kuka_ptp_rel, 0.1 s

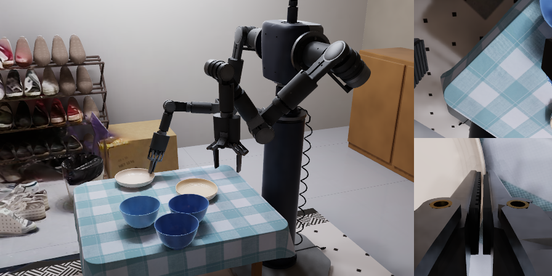R joints -82 87 100 -87 12 76 60, 561 -321 33, 36 12 -92, -87 -31 -38, 2. L joints -130 -106 88 -104 23 145 -32, 458 412 331, -4 -1 -100, 67 -74 -2, 74. Camera 997 1671 944, -33 -88 -34, -94 35 0

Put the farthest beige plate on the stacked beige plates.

R: PTP_REL {A1 0.35, A2 -0.60, A3 -0.18, A4 -1.46, A5 0.94, A6 2.02, A7 -1.13}
R: GRIP(0.0)
